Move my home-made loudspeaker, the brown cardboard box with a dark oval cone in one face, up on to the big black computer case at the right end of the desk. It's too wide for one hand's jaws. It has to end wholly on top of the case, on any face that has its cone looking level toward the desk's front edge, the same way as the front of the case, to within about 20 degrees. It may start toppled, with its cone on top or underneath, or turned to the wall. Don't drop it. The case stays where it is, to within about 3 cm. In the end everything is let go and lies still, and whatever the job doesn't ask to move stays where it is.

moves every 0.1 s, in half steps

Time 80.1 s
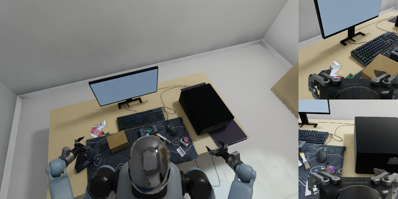C557 R603788343471558576594501535104e583749207 L384786353534555576590503457103e397750215

R486500503500496500464 L514514501500508498460
R472502506498494502464 L528528500500516498460
R446504509498486502472 L538548500498522496460
R431502514498482504491 L542560499496528494460
R407504520498476504500 L540568499496530494460
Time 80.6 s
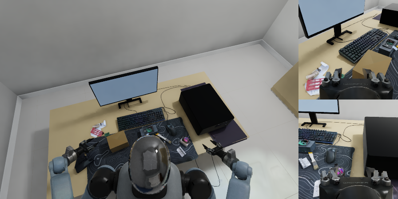C557 R593789345462558572590503544068e586748209 L393795353549554568581501441044e392750219

R391506523496472506500e541490521 L534572500496528494460
R369508524496466506500e554490533 L532574498496528494464
R359510527494464506500 L528572498498528494477
R351512527495464508500 L520558499498522496491
R354512529497462508500 L514546499498516498500e468492532
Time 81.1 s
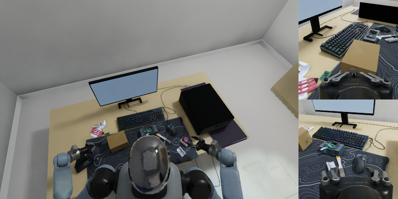C557 R559791351439558555572511568068e598749221 L400811353565553554565497424000e384751229

R354514529497462508500 L508524500498508498500e475484518
R358516529494464506500e561514608 L500512498
R358518529494464506500e552518623
R357520527496462506500
R358520529497462508500
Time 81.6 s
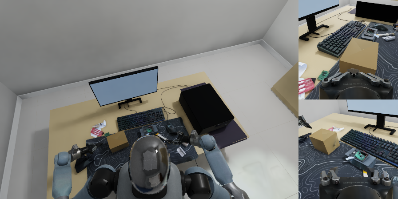C557 R527795357423556532548518586068e609754246 L401812353567553552564496423000e381750231

R358520529495462508500 Le488486499
R358522531495464508500 Le488484499
R360524533495464508500
R362526533494464506500e433538646
R364528533494464506500e421528645
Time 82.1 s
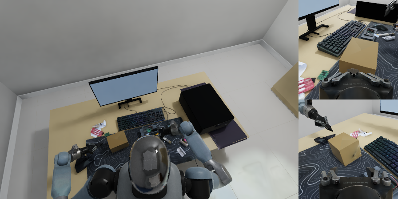C557 R491801363414550502516524596068e597768281 L401813353567553552564496423000e379748231

R368530530494464506500
R370534530494466506500
R388532529496472504500
R403530526496476502500 Le492488499
R429524522496480502500e435472586 Le490488499
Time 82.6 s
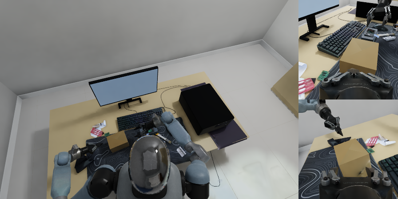C557 R459807369414544474485527595068e571770312 L401813353567553552564496423000e379747231

R443520518496484502500e448468573
R469520514498490498500
R476512507498494498500
R490506505
R498504502e505490512
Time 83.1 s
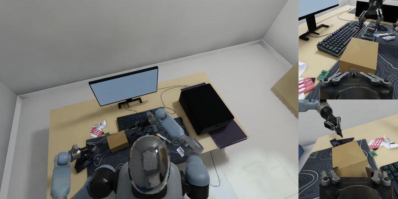C557 R451810371416543467478529593068e563765322 L401813353567553552564496423000e378747231

Re508490507
R502502502
hold
hold
R498514500 L502514502502502500500
R498530500 L504528502502506500500
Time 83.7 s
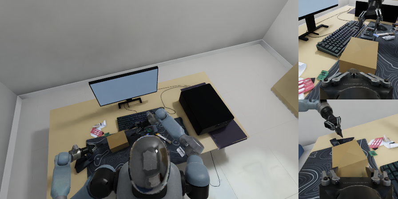C557 R451811372416543467478529593068e564764323 L401813353567552552563496423000e378747232

R494554494 L508550503502510498500
R490568493e481496509 L512564505502512498500
R481572487e475496512 L520570507502512498500
R481570487 L525564510502512498500
R475544488 L527544512500506498500e498518532
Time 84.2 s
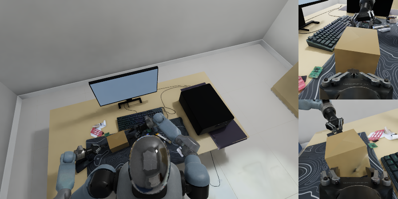C557 R448825370416543467478528593068e558765325 L405828354573550547555498417000e378753241

R475530488 L527526512e499510518
R477512487498498502500 L524508506500502498500
R479500485e495492510 L520500505
R489498485e509490509 L510498507
R493500482 L507498512
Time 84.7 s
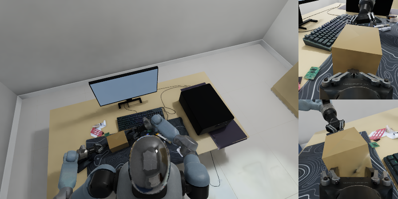C557 R444828368416543467478529593068e556764325 L409831356573550546555496416000e378754243

R493498476 L505498516
R490498473 L503496518
R482494473 L509496511
R477490477498496504500 L514494507502504498500
R479482485498498506500e502494506 L518486503502504496500
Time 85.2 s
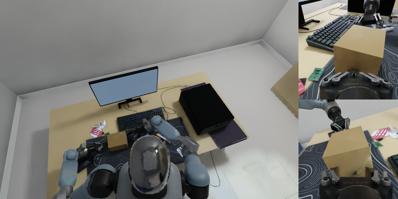C557 R443828365416543467478529593068e558765324 L408831359573550546555497417000e377755246

R481474487499498508500e506494506 L518478503504504496500
R485462487499498510500 L522464503504506496500e488486501
R485448489497500514500 L524452504506508494500e484482501
R487450491497502514500 L524458506506508494500
R489458487497500512500 L526466502504506494500
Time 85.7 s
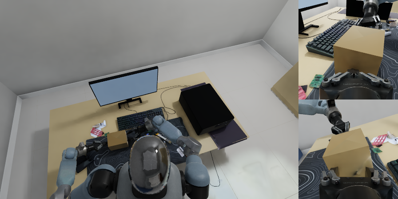C557 R444822366413537468479530593068e562765324 L409825360575548545553497415000e375752246

R487472487497498508500 L524474502504504496500
R483480487498498506500 L520482501
R481484485 L518488501
R481484485e500496504 L518488501
R481484487e498496506 L518488501
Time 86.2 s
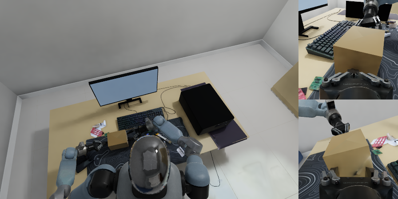C557 R445821365412536469479531593068e563765323 L409824360575548545553497415000e375752245

R481486485 L518488501
R481484487 L518488503
R481484487 L518488503
R481482487 L518488503
R481484487 L518488503
R481484487 L518488501
R481484487 L518488501
R481484487 L518488503
R485472489498498506500 L524476504504506496500
R489460489497500510500 L530466506504506496500
R495442490493502514500 L545448511506508494500
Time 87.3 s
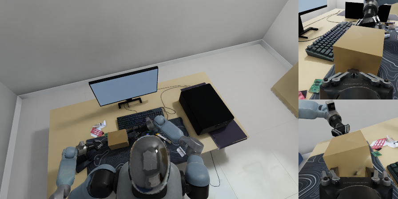C557 R446818366411533470480531593068e566764323 L410822360576547545552497415000e374752246

R501436488491504517500 L555438515505510492500
R518428493487508519500 L569428520507512490500
R528424494483510519500 L580420525509514487500
R546424497481512519500 L600412532511516487500e492502525
R558420500479514521500 L612414533511516487500e494506530
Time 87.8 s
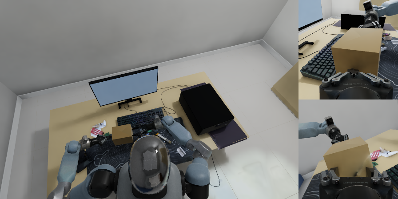C557 R459803371404518479488542590068e578765315 L423808367580542542547498412000e373752249

R570424500477518521500 L626416532511516485500
R576430499477518521500 L632420532509516485500
R582440497477518519500 L638426529509516485500
R584444497475518520500 L640430527511516485500
R586452495475518520500 L644438523509514487500
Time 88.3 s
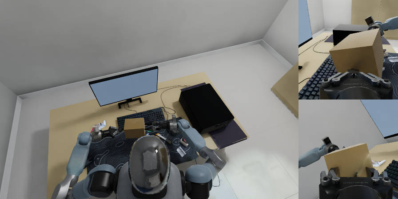C557 R482790376400502496498557582069e593764301 L446795376586534538541499409000e375757258

R586456495477518517500 L643442519509514487500
R588460493477516517500 L645446515509514487500
R588462495477516517500e530496430 L647452513507514488500
R588466495477518519500e526496432 L649454513507514490500
R588466497477518519500 L649454511507514490500e566552560
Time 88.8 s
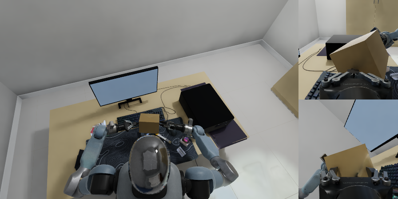C557 R514782381403490521506575566069e605760283 L478786385590526535536502407000e386768272

R588470497477516517500 L649456509505514490500e572548562
R586468501479518517500 L649456507505514490500
R586472503479518517500 L649460507505514492500
R584476503479516517500 L649466505503514492500
R587476507479518515500 L650468503504514494500
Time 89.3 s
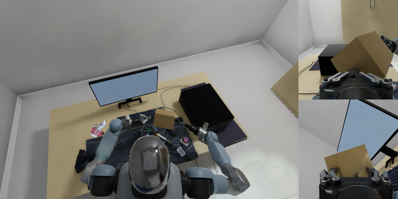C557 R543776386412484544508587548070e613753271 L508779394592522532532505405000e402777287

R591478508479520513500 L650472499504514494500
R591478510481520511500 L650472499504514494500
R589480512481520509500e535448476 L648472503504512494500
R589482516480520507500e535440480 L646474503504510496500
R587488517480520505500 L644478501504510498500
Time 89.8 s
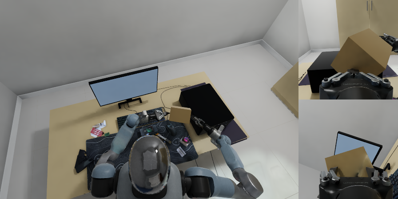C557 R573771393427487567510595530070e621740263 L538776401593520530529508405000e421779302

R587492519480522505500 L642482501504508498500
R589494520480522503500 L642482501506508498500
R590502522478522503500 L640488497506506498500e562478560
R592510524476524505500e522446499 L638490497506504498500e556472561
R586526523470522508500e520448505 L632502490504506502500
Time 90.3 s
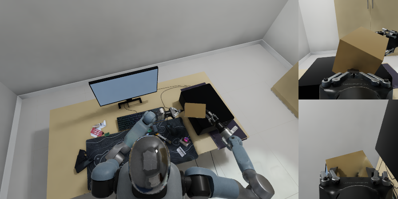C557 R603770402447499585512599509070e626729261 L567778406593520532530512405000e436775315

R579536521467520510500 L621506486504506502500
R559546514467514512500 L601510488504504502500
R545550513467512510500 L589512484504502502500e516458561
R529552510471506510500 L573516483506504504500e506456560
R514552507474500508500 L561518480508506505500
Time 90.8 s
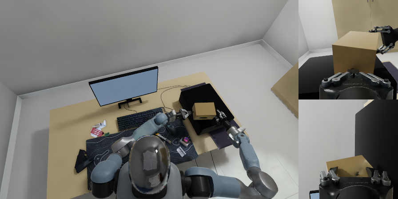C557 R622781408461520590504598480070e628725263 L586786406591523533530515406000e444768326

R498550504482498507500 L545518485506504504500
R492542502488498507500 L539514482504504502500
R482534499492496506500 L529508484
R478526497496494504500 L523502485502504500500
R486514497 L511498491502502500500
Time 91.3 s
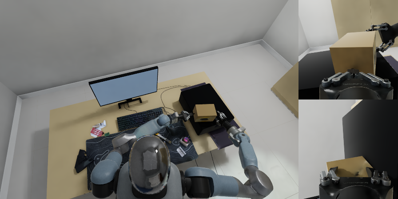C557 R626789409462526589502596473069e626729265 L589792406590526534530517406000e444764331

R496510494498498502500 L504502494500500500500
R510506495e502492506 L492500493e481490511
R520498499500500500500 L480496495e469488514
R518496503 L484496501
R510498501 L496494502
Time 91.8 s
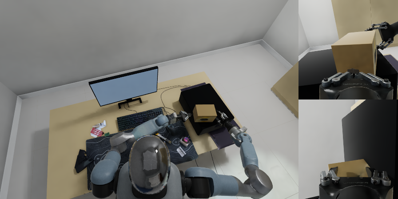C557 R628789409461526588502596472069e626730267 L586793406590526534530517406000e440762332

L504494496
L504494498
L502496498
L502498500
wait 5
R499496486500500500460 L484496493500498502540
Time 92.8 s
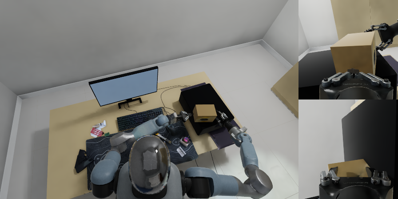C557 R628789408461526588502596472069e626730267 L587792405591526534530517406000e440762333

R500492470500500500460 L465492488500496502540
R499490448498500496460 L438486476500492500540
R496486434498500494460 L420484467500488498540
R488488431493504480472 L395476454500486498540
R482494431488510469486 L382470447500486498540
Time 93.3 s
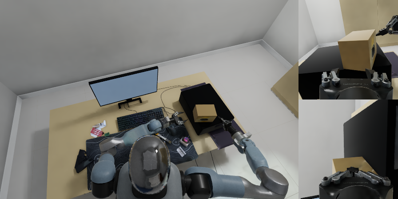C557 R631784397467528590507596472000e631707262 L569790400587527542538518409065e423766326

R454494433486510461500 L374464446500484498537
R443502425481512459500 L374464442500484498524
R431484452487516459500e483420457 L378466441500486498512
R413466481492514460500e486448467 L380468445500486498500e404494406
R394474497489514459500 L397472454502486498500e422492413
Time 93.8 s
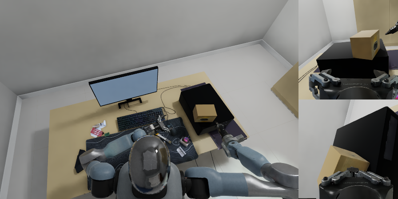C557 R619782385498548588540581457000e629679264 L535783387579527555552518416102e394766306

R390476501487516453500 L413478461500488498500
R380476507489516453500 L440482474500492498500
R380482507489518455500 L459486485
R398486508491520456500e503742520 L481494491
R412480509493524454500e474782538 L492498499
